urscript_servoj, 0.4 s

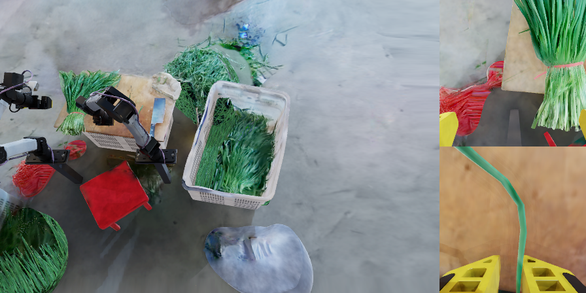R joints 60 101 60 -42 10 59, 185 -13 399, 21 2 -98, 1 -100 -2, 15. L joints -5 52 58 -72 -2 -4, 192 270 564, 41 -1 -91, -1 -100 0, 94. Camera -612 -613 1703, 45 0 -89, 0 -100 0
servoj([1.0491, 1.7628, 1.0480, -0.7304, 0.1683, 1.0315]) # right
rq_move(214) # right
servoj([-0.0798, 0.9076, 1.0091, -1.2531, -0.0279, -0.0684]) # left
rq_move(1) # left

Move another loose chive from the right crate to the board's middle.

servoj([1.0548, 1.7925, 1.0397, -0.7066, 0.2019, 1.0450]) # right
rq_move(221) # right
